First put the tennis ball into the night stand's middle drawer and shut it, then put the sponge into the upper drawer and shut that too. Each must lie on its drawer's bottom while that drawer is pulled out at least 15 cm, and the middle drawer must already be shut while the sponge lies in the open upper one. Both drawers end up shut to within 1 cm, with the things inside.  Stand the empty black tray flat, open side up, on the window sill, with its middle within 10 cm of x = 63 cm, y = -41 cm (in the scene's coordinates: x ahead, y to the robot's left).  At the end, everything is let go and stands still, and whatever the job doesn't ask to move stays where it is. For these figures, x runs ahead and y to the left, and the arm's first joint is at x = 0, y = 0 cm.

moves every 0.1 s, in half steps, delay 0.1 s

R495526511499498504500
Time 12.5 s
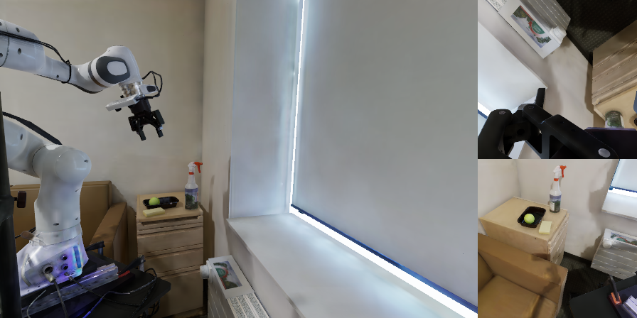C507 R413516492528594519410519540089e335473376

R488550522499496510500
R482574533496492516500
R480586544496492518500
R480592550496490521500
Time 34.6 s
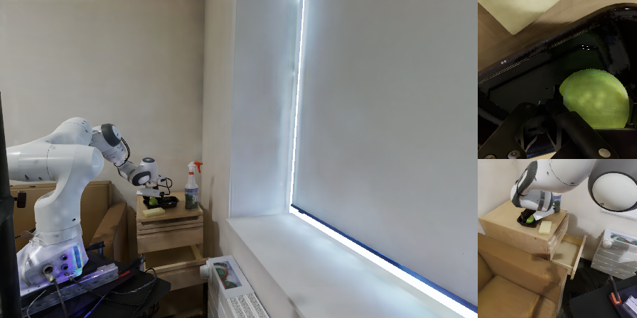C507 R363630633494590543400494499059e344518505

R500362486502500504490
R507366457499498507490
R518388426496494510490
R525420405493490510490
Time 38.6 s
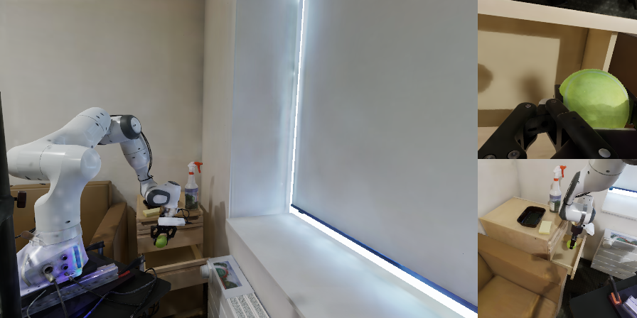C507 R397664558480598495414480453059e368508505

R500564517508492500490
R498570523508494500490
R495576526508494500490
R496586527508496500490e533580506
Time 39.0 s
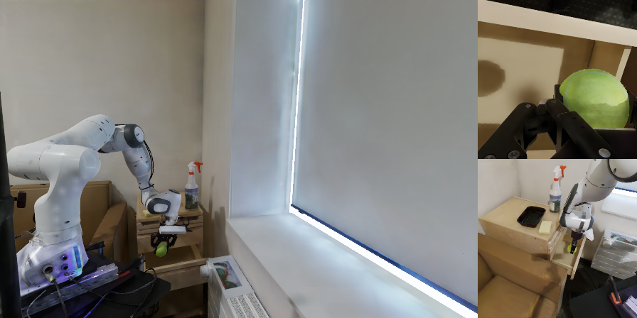C507 R397676556480598493416479449059e370517507

R496592530508496500490e535586503
R498590531510498498490
R499590535510502498490
R498588537510504498490
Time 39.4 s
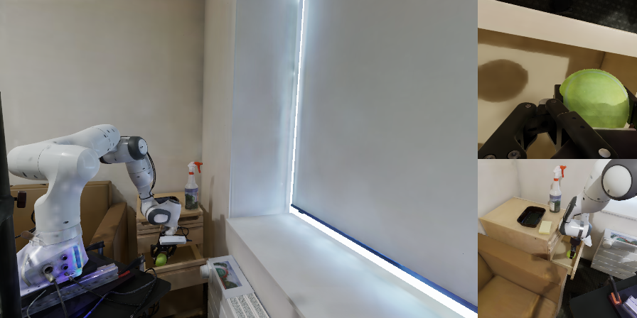C507 R397690555479598492418478447059e373530507

R497580538510504498490
R495558540510504498490
R497548541510504498490
R497538541510506498490
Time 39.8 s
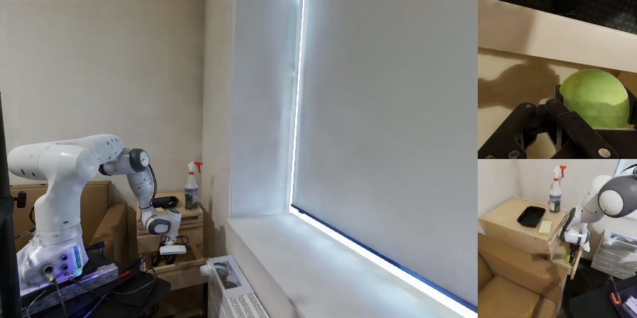C507 R397702555480598492419479446059e374542506

R497532541510506498490
R497528538508506500490
R497516535508506500490
R498512534508506500490
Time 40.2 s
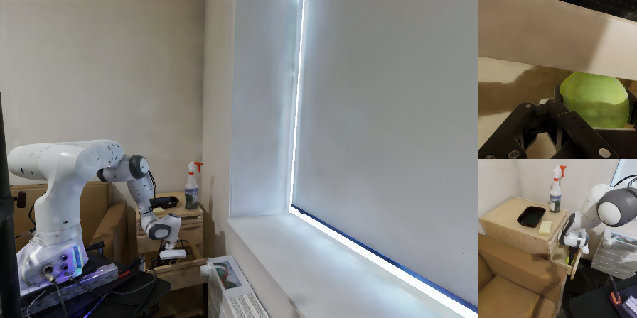C507 R397708556480598493419479446059e375549505

R497508533508506500490e521514492
R497508533507506501490e521514492
R497508533508506500490
R498510534508508500490
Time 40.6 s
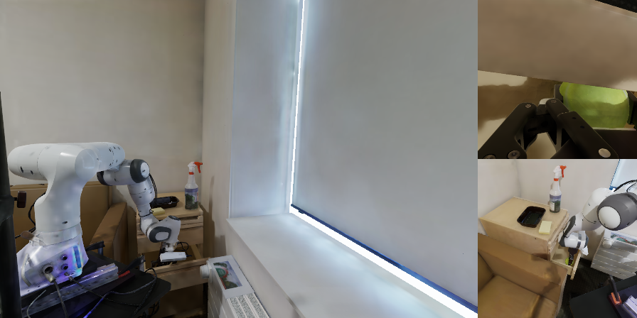C507 R397712556480598492419479445059e376552504

R495506534508508500490
R494502533508506500490
R494504533508506500490
R495504531508506500490
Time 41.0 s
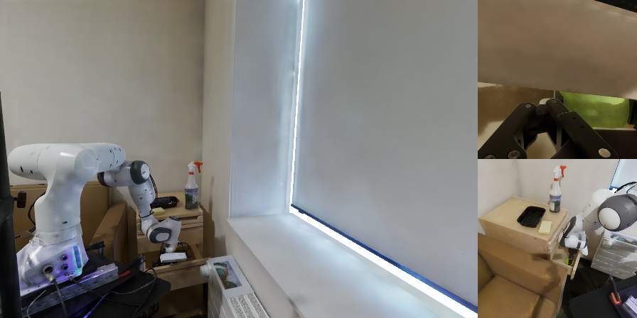C507 R397712556480598492419479446059e376553504

R495504531508506500490
R495504531508506500490
R495502531508506500490
R495502531508506500490
R495502531508506500490
R495502531508506500530
R495502531508506500530
R495502531508506500530
R495500528508506500522
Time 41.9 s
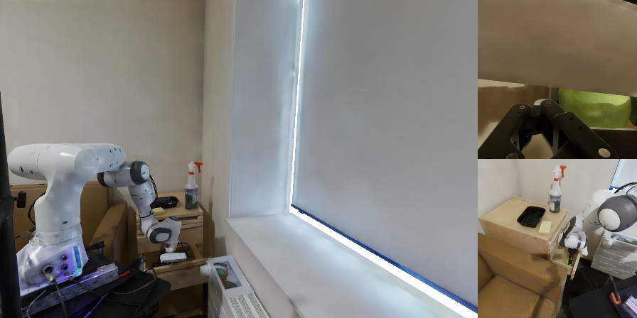C507 R397713557480598493419479446071e377554503

R503470525508504500514
R510440518506504500505
R510394510494508500500
R504354501484512502500
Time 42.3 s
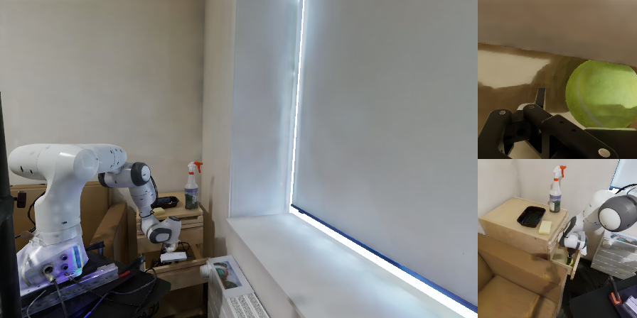C507 R398712561481598497417482447089e377553503

R488334489472524503500
R473328474463532507500e471338522
R461338457461538507500e469344515
R456350444461542507500
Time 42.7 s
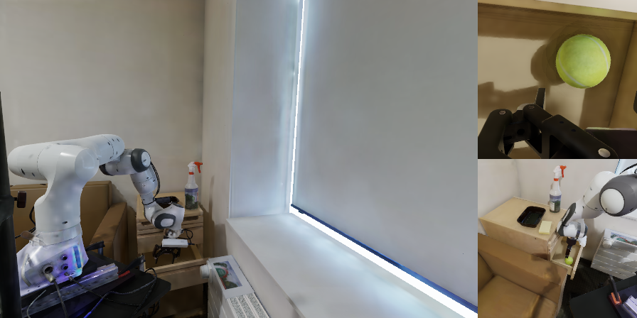C507 R399694565478597491412476460089e376539506

R461366422468548508500
R468376406473550508500
R475396387485550507500
R480410376493548510500
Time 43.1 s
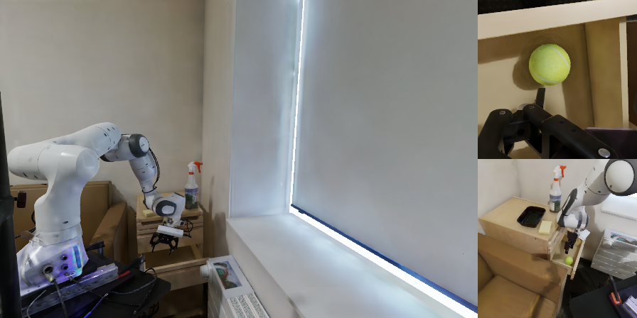C507 R395679560473595485406470484089e375524507

R483426384499542507500
R490440383507536507500
R492450384516532507500
R492454384520530508500
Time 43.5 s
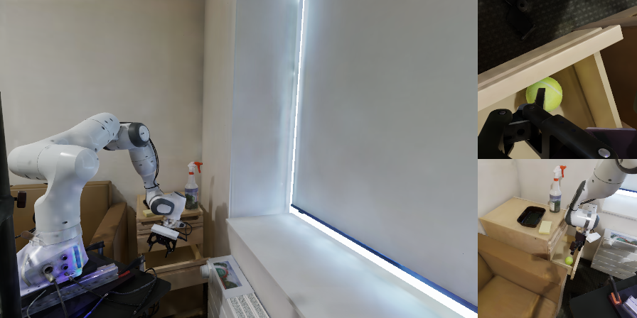C507 R396673546468594491405468505089e378513504

R497468384523528508500
R500480387528526508500
R500486401527522506500e619462439
R500510419526518505500e620498443
